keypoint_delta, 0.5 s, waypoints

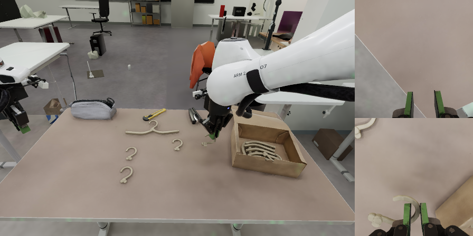R 154 454 500, 0 100 0, 87 0 50, 11. L -503 394 447, 0 100 0, 86 0 -50, 29. Camera 577, 2 60 80, 100 -3 0

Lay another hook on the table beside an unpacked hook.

R369556482518499497481499504 L500500500496500502504500498
